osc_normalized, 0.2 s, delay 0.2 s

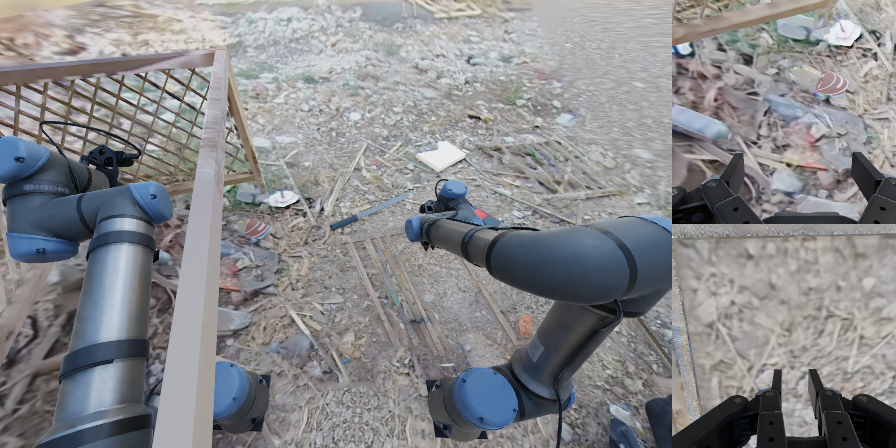R 527 -326 58, 0 0 -100, 23 -97 0, 24. L 372 532 416, 49 0 -87, 1 -100 1, 87. Camera -102 22 920, 65 3 -76, 3 -100 -1

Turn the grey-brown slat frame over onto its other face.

[-0.073, 0.146, -0.022, 0.000, 0.002, 0.018, 0.46, 0.000, 0.000, 0.000, 0.000, 0.000, 0.000, -0.99]
